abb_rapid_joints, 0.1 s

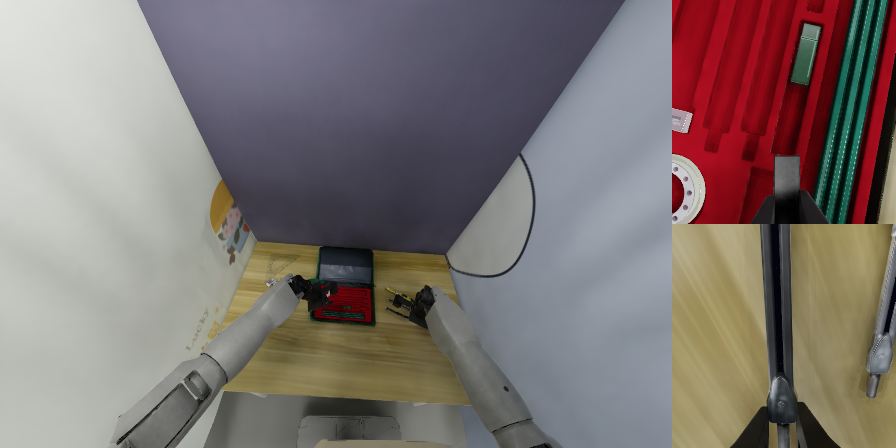R joints 0 -17 14 83 65 -37 76, 464 -255 56, 1 -1 -100, 89 -46 1, 12. L joints 19 30 -45 -72 -10 16 53, 529 106 67, 7 -52 -85, -99 -15 0, 10. Torso joints -108. Base. Camera 157 61 944, 69 1 -73, 1 -100 0
T_ROB_R: MoveAbsJ [-0.3,-17.4,13.5,83.0,65.3,-37.4,76.3], vmax, fine, tool0;
T_ROB_R: g_MoveTo 12.2;
T_ROB_L: MoveAbsJ [19.0,29.7,-44.7,-71.7,-9.8,16.4,52.7], vmax, fine, tool0;
T_ROB_L: g_MoveTo 10.3;
Set_torso [-107.8];
Set_base [0.0,0.0,0.0];

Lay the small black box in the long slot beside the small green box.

T_ROB_R: MoveAbsJ [0.6,-16.3,10.5,81.5,66.3,-35.7,74.2], vmax, fine, tool0;
T_ROB_R: g_MoveTo 7.1;
T_ROB_L: MoveAbsJ [21.7,28.2,-47.8,-69.2,-11.6,11.5,55.8], vmax, fine, tool0;
T_ROB_L: g_MoveTo 6.2;
